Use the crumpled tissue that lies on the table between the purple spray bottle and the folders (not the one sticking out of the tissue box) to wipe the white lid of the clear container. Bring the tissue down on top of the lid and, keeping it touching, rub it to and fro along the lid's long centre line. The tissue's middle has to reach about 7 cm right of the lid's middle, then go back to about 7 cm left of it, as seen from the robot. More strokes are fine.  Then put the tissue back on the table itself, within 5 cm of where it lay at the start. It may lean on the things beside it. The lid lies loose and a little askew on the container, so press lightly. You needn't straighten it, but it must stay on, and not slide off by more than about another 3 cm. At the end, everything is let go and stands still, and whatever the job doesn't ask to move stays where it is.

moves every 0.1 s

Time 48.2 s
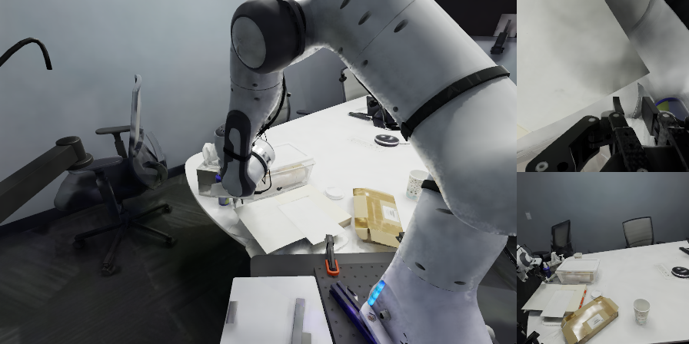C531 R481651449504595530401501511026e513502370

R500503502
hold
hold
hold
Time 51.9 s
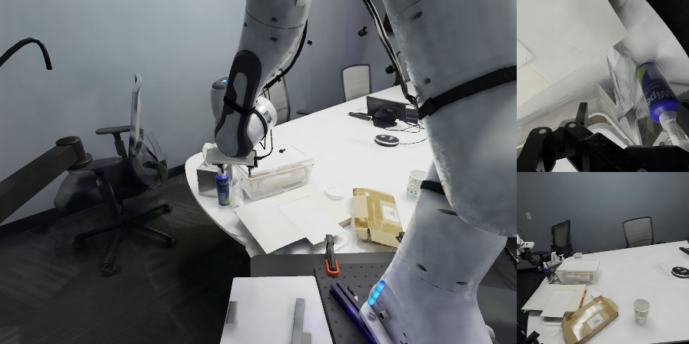C531 R481619446503595530401500511089e525478360

R500497501
R499498502
R499499502
R499500502
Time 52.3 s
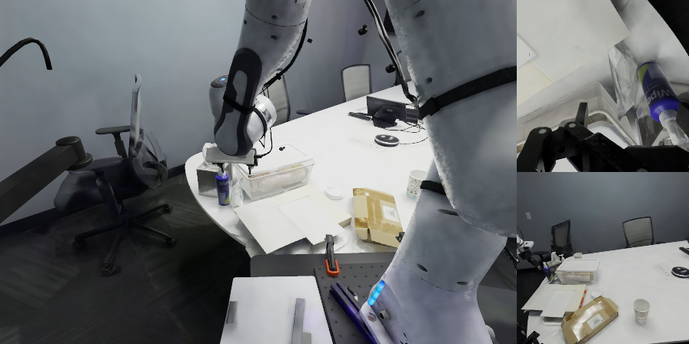C531 R481618446504595530401501511089e525477360

R499501502
R499501501
hold
hold
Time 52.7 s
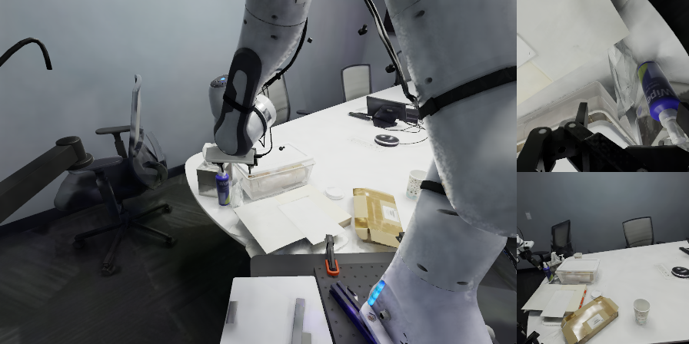C531 R481618446504595530401501511089e525477360

hold
hold
hold
hold
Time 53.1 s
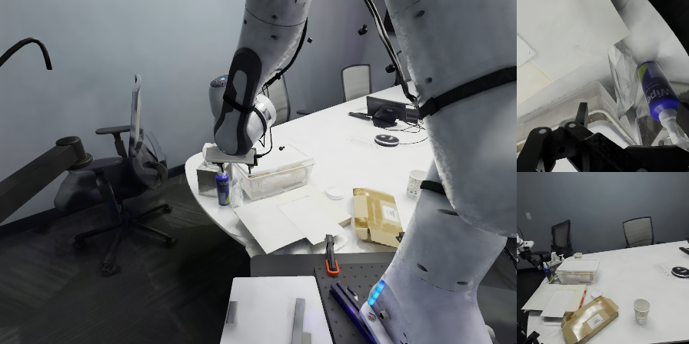C531 R481618447504595530401501511089e525477360

hold
hold
hold
hold
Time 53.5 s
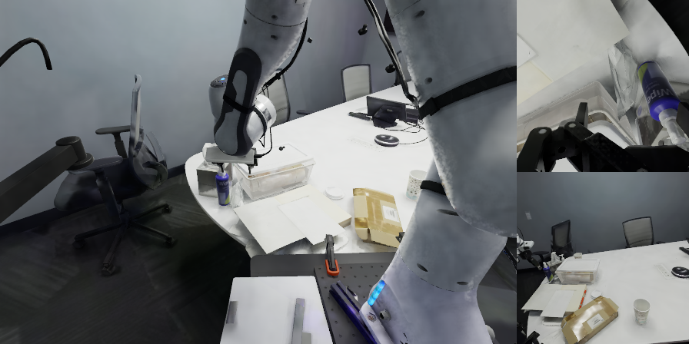C531 R481618446504595530401501511089e525477360

hold
hold
hold
hold
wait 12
done
